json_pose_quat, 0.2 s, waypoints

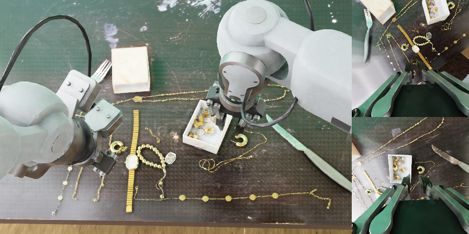R 596 -78 47, 10 0 -99, -44 -90 -5, 26. L 546 134 55, 26 -22 -94, -64 -77 0, 9. Camera 106 69 885, 53 -6 -85, -11 -99 0
{"right": {"position": [0.596, -0.078, 0.047], "rotation": [0.011, -0.972, 0.228, -0.051], "gripper": 0.026}, "left": {"position": [0.546, 0.134, 0.055], "rotation": [0.058, 0.926, -0.336, 0.162], "gripper": 0.009}}

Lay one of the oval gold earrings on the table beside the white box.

{"right": {"position": [0.597, -0.060, 0.049], "rotation": [0.033, -0.968, 0.247, -0.029]}, "left": {"position": [0.546, 0.134, 0.054], "rotation": [0.060, 0.925, -0.339, 0.162], "gripper": 0.002}}
